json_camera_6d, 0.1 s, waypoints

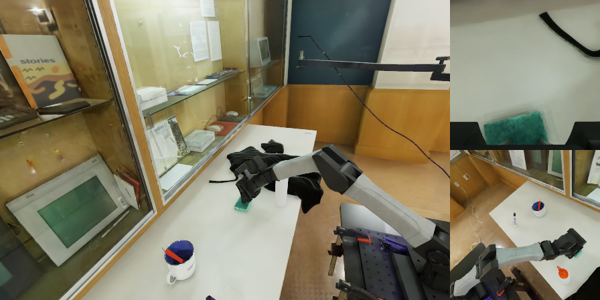R 97 233 1018, -51 47 72, 61 -40 69, 32. Camera 707, -7 -89 -46
{"arm": {"position": [0.097, 0.233, 1.018], "rotation": [-0.609, -0.788, 0.085, 0.609, -0.397, 0.687], "gripper": 0.032}}

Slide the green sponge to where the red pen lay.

{"arm": {"position": [0.088, 0.240, 1.005], "rotation": [-0.609, -0.789, 0.082, 0.605, -0.394, 0.692], "gripper": 0.032}}
